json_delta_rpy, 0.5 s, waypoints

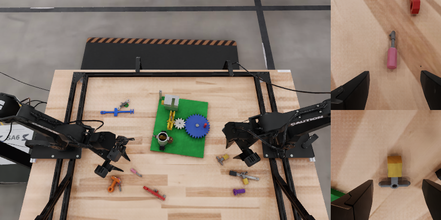R -47 -246 61, -18 30 -94, -87 -50 1, 44. L -95 200 47, -34 -61 -71, -87 49 0, 44. Camera -306 25 1042, 42 0 -91, 0 -100 -1

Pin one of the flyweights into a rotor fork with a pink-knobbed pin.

{"right": {"position": {"x": -8.6, "y": 15.6, "z": -43.6}, "rotation": {"roll": 0.4, "pitch": 0.0, "yaw": 1.5}, "grip": 0.38}, "left": {"position": {"x": -15.9, "y": -28.6, "z": -35.9}, "rotation": {"roll": -0.1, "pitch": 0.0, "yaw": -4.0}, "grip": 0.29}}
